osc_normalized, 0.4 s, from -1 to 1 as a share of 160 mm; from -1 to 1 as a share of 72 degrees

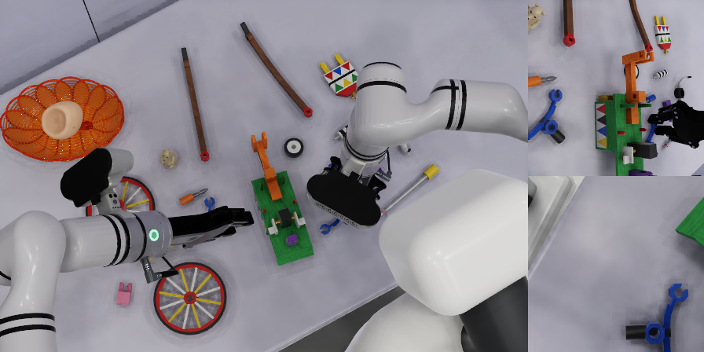R 278 -95 13, 0 1 -100, 88 47 0, 23. L 289 96 151, -10 -70 -70, -21 -67 71, 30. Camera 14 224 1205, 28 -17 -94, -53 -85 0

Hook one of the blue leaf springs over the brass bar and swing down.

[-0.006, 0.001, -0.005, 0.000, 0.001, 0.001, 0.40, 0.000, 0.000, 0.000, 0.000, 0.000, 0.000, 0.06]
